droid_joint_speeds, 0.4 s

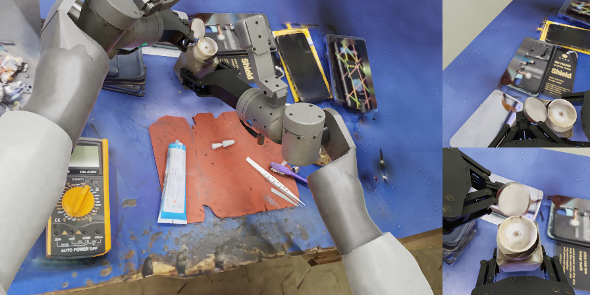R joints 13 7 -19 -77 6 33 8, 575 -87 37, 75 33 -57, 40 -92 0, 50. L joints -46 6 42 -50 -15 26 -32, 621 -52 95, 48 -67 -57, -82 -58 0, 0. Camera 153 201 708, 34 -39 -85, -15 -92 36

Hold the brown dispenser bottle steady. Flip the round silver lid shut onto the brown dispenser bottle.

[0.00, 0.01, -0.02, 0.00, 0.05, 0.00, -0.02, 0.44, 0.06, 0.04, -0.02, -0.29, -0.02, 0.22, 0.06, 1.00]
